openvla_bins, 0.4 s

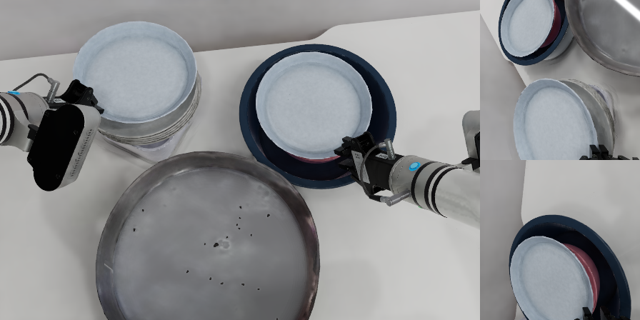R 152 -3 865, -40 -18 90, 32 89 32, 15. L -203 -66 830, 31 -12 94, -44 86 25, 3. Camera 939, 0 -33 -95

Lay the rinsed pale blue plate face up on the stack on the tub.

125 126 141 130 130 129 60 128 133 139 128 126 124 0
